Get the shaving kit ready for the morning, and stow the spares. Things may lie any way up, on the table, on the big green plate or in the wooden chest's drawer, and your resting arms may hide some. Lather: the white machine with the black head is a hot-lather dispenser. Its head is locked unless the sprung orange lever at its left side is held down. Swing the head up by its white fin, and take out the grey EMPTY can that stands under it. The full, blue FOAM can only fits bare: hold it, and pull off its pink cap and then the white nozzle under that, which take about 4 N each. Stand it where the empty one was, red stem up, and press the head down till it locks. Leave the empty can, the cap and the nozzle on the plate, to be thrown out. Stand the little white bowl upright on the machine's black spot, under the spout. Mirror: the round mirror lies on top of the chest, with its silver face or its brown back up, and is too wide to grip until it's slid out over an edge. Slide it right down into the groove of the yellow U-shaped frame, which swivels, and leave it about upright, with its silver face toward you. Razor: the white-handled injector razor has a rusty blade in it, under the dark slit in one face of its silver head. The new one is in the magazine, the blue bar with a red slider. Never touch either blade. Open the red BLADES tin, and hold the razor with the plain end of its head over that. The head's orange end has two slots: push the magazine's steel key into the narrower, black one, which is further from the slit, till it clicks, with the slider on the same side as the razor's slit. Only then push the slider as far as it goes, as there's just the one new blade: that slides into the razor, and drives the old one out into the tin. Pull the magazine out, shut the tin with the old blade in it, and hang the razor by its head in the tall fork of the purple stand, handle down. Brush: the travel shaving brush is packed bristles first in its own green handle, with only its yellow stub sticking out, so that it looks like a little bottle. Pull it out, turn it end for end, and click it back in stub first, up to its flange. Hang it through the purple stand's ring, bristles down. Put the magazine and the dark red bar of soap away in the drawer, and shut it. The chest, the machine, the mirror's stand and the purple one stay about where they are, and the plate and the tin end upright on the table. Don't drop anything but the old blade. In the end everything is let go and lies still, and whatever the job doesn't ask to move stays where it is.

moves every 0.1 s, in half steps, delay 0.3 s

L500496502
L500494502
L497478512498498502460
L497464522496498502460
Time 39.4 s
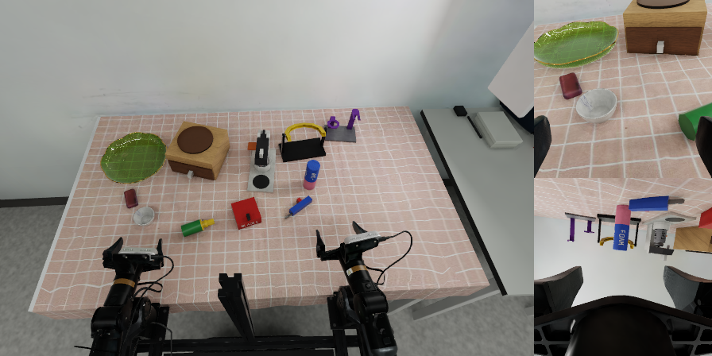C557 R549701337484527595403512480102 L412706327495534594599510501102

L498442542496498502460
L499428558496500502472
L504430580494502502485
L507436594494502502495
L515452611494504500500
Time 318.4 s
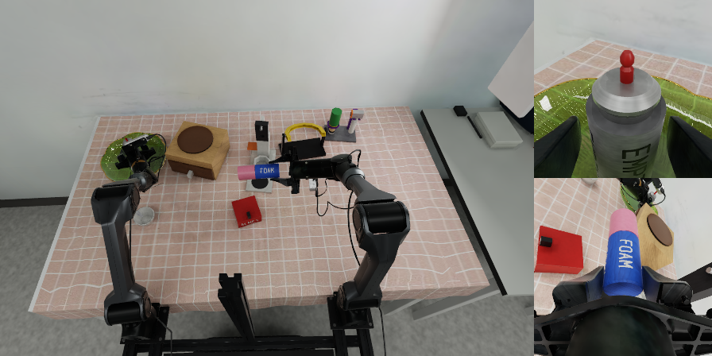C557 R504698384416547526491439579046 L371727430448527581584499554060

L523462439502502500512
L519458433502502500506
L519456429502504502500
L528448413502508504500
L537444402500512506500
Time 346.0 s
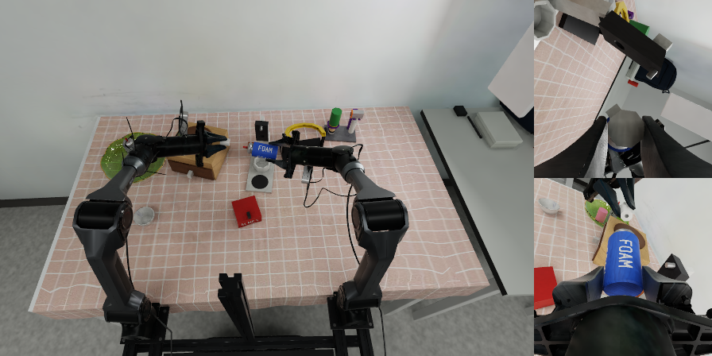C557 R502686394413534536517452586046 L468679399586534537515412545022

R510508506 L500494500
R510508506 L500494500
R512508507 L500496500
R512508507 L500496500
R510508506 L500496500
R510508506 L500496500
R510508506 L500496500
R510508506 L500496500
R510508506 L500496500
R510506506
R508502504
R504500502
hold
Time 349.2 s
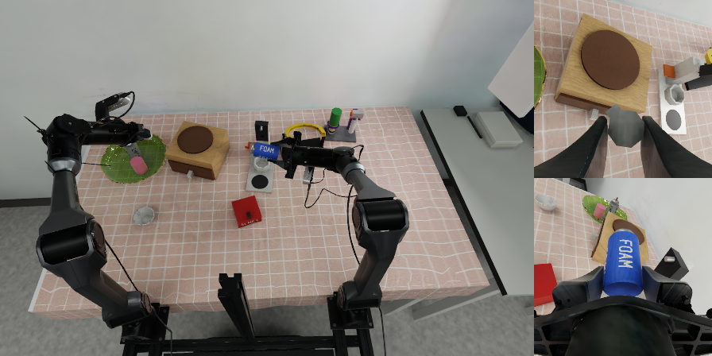C557 R503687395414535538519453586046 L411664391537571560591459493022

L404602579493506524490
L411630594491506518490
L415642596491506516490
L422644586493506514490
L424642576493508514490
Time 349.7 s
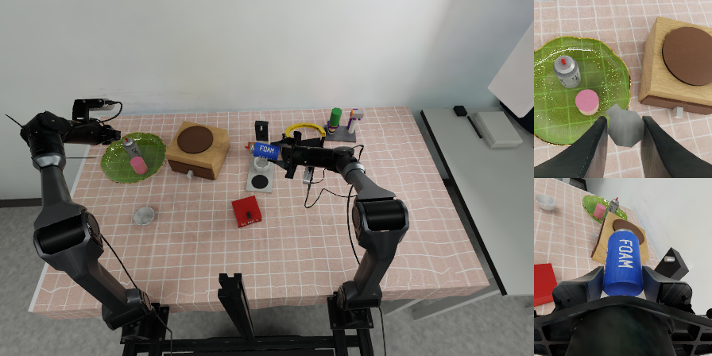C557 R503687395414535538519453586046 L388672396517579559598487489022

L435630561495506512490
L441620551495506512490
L452602540498504510490
L460588532498504510490
L467578526498504508490
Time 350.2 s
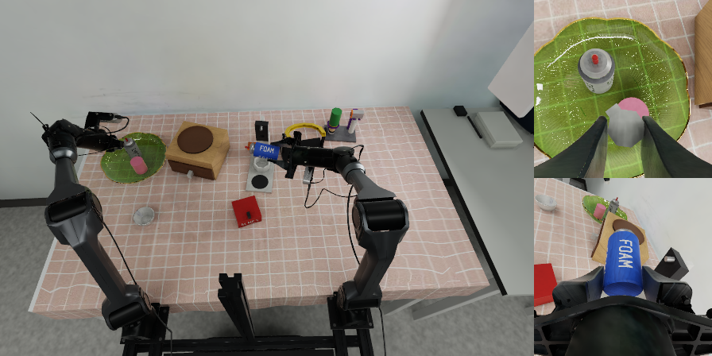C557 R503687395414535538519453586046 L374701411515584552598493483022

L469574525500504508490
L471572521500504506490
L471570517500502506490
L477556513
L483542511500500504490
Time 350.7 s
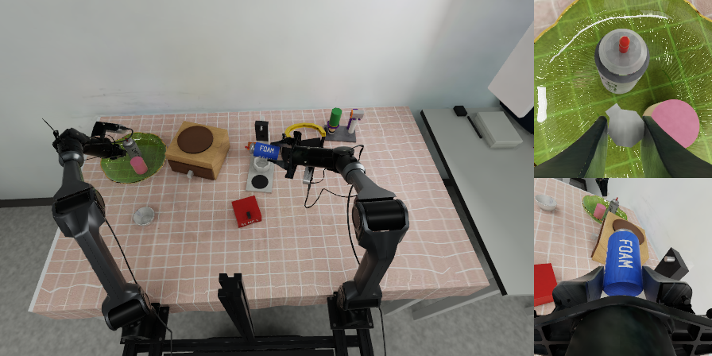C557 R503687395414535538519453586046 L368717415513586549598496479022

L487524511
L492516510
L494512506
L494512504
L494512504
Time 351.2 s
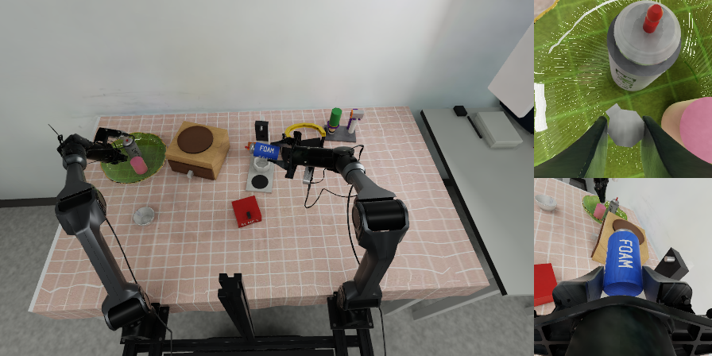C557 R503687395414535538519453586046 L366725416513587548598498478022

L494512504
L494512504
L494512504
L496510504
L496508504
L498504502
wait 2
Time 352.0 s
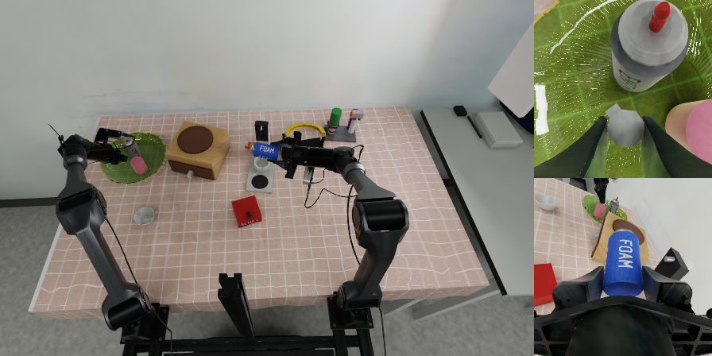C557 R503687395414535538519453586046 L365726417512587548598498478022

hold
R490500504494502502490 L500504500
R480498507488506503490 L500508500
R443494513469518511490 L500520500
R411488520453528518490 L500530498
R379480516439538529490 L502538496
R365476514430546535490 L504540496
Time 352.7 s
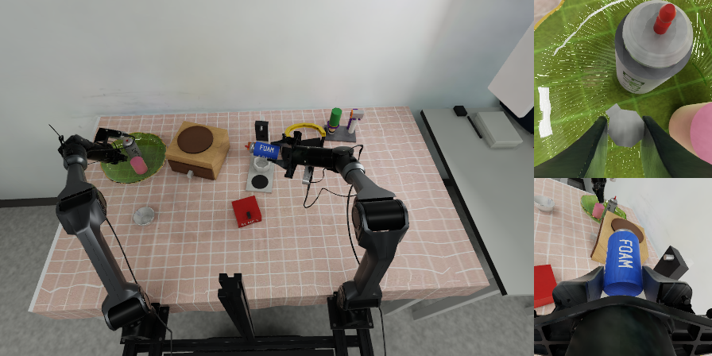C557 R502687396415536539522456587046 L364726417511587549598500478022

R368474506432546539490 L504534498502500496490
R376470500436544541490 L504526500
R406476495450534534490 L504518500
R434482499463526526490 L504512500
R466492502479516515490 L504508498
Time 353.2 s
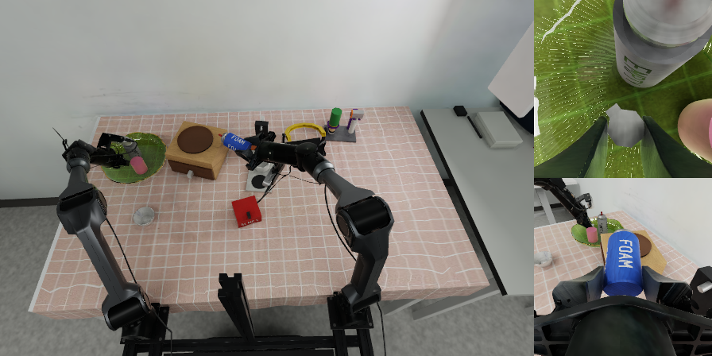C557 R478683396419536546549499587046 L364733417511587549597500478022

R484498505490508508490 L506508498
R494502506496504502490 L506506498498498498515
R494502506 L504504498498498498515
R494500506 L504504498498498498510
R494500504 L504504498
